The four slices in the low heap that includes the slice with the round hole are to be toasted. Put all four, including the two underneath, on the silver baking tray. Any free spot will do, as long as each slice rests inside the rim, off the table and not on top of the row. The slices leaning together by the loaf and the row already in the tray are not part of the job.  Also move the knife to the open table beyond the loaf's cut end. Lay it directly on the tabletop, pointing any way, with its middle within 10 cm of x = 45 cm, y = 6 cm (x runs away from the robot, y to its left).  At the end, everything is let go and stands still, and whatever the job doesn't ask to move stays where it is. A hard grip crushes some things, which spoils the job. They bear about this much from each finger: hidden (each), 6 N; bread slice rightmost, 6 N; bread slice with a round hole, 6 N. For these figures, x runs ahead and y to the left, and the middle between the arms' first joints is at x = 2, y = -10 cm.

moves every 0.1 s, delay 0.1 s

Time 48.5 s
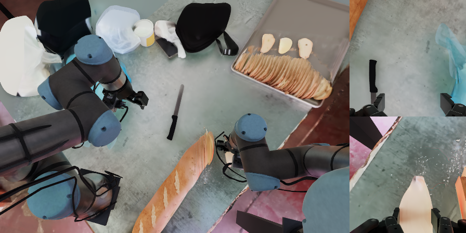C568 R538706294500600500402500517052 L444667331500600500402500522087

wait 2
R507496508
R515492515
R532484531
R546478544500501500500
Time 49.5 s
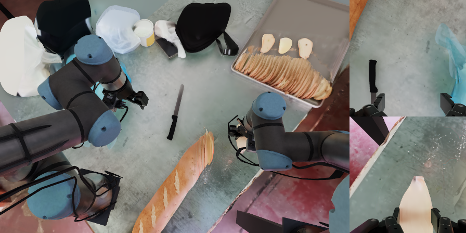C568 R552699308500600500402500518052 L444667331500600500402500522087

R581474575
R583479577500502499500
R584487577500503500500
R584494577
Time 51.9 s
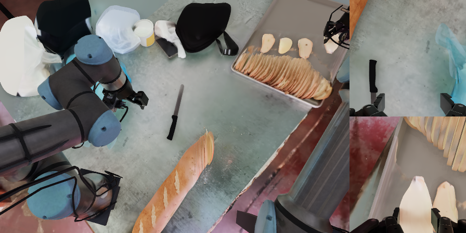C568 R658698413500600500404500527052 L444667331500600500402500522087

R505552501
R503545500
R502533500
R502522500
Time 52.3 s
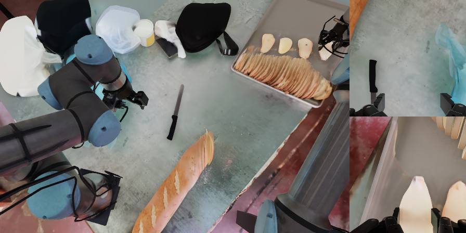C568 R659711413500600500404500527052 L444667331500600500402500522087

R502514500
R502509499
R502506499
R502505499
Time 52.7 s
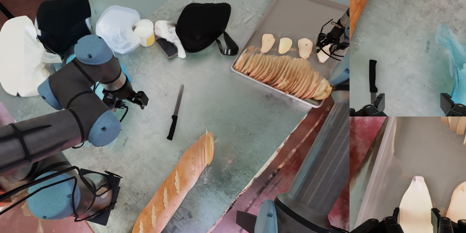C568 R659714413500600500404500527052 L444667331500600500402500522087

R501504499
R501503499
R500502499
hold
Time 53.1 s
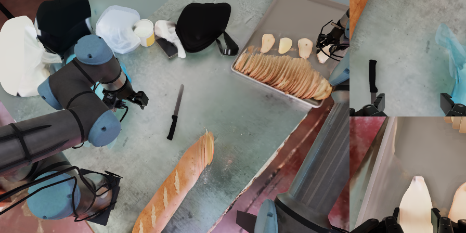C568 R660715413500600500404500527052 L444667331500600500402500522087

hold
hold
hold
hold
R500499501500501500514
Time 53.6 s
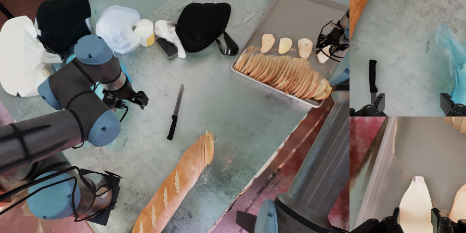C568 R660716413500600500404500527052 L444667331500600500402500522087

R500499501500501500514
R500499501500501500514
R500499501500500500514
R499491500500500500505
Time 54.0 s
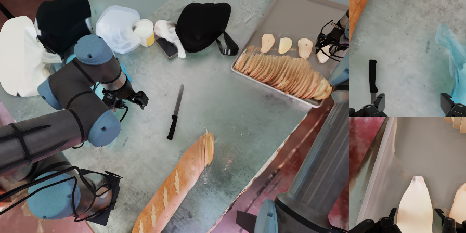C568 R660715413500600500404500527063 L444667331500600500402500522087

R499483499
R499465497
R499448495
R497435489500500500522
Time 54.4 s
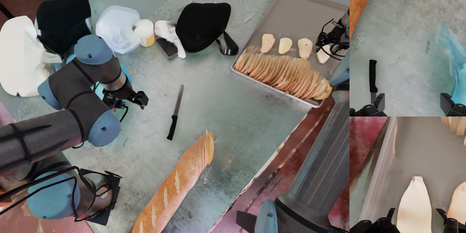C568 R660712413500600500404500528066 L444667331500600500402500522087

R496427482500500500522
R495425477500500500522
R495426474500500500522
R495435476500500500512
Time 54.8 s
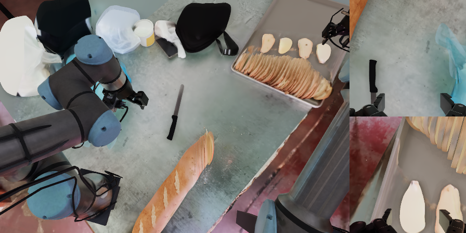C568 R659696410500600500404500528082 L444667331500600500402500522087

R496445478
R497462484
R498475490
R499486494
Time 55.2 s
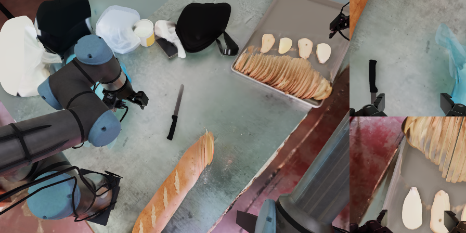C568 R658683405500600500404500528088 L444667331500600500402500522087

R500492497
R500495498
R501497499
R501497499
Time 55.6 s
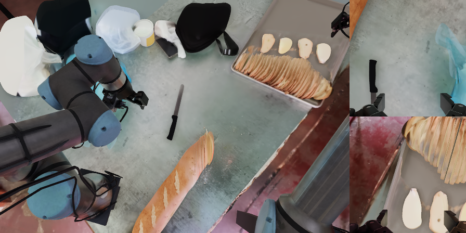C568 R657681404500600500404500528088 L444667331500600500402500522087

hold
hold
hold
hold
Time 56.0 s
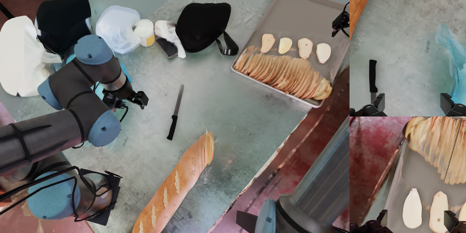C568 R658680403500600500404500528088 L444667331500600500402500522087

hold
hold
hold
hold
